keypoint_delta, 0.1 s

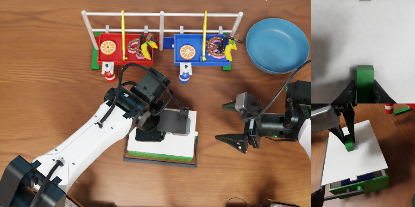R 170 746 212, -88 44 19, 29 19 94, 87. L 12 789 206, 36 93 2, -11 6 -99, 16. Camera 901, -1 94 33, 100 1 0

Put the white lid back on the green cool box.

R500500500501500504498499496 L503508504497500501495502487
